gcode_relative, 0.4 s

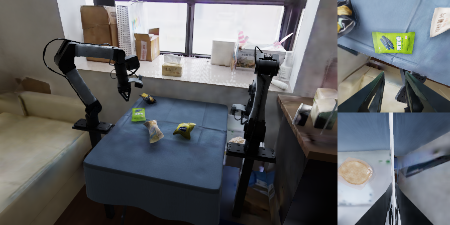R 346 -377 -54, 11 26 -96, 99 1 12, 5. L 151 263 122, 4 -11 -99, -91 -41 1, 45. Camera -879 -256 671, 84 23 -50, 26 -96 0

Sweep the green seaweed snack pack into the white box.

T1 G91 G1 X0.0 Y0.0 Z0.0 A0.0 B0.0 C0.0 S0.0
T2 G91 G1 X-0.3 Y0.1 Z-0.7 A-0.1 B0.1 C-0.1 S44.9
